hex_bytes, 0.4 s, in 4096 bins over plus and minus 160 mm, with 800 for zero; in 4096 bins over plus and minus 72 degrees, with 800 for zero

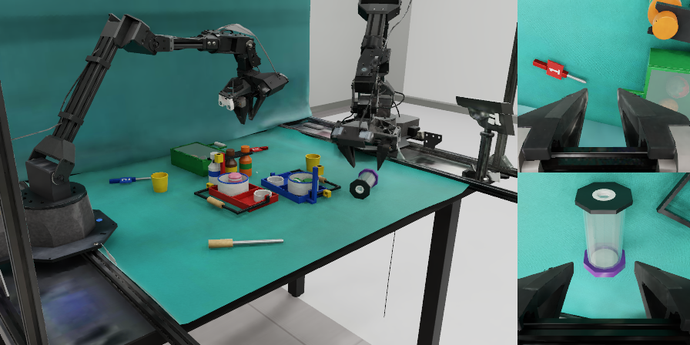R 257 387 1109, 12 96 24, -90 0 44, 55. L -32 316 1282, 3 96 29, -69 23 -69, 25. Camera 463, 0 35 94, 100 0 0

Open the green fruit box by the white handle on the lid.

80080080080080080025F57099AB2D73F7798219F8
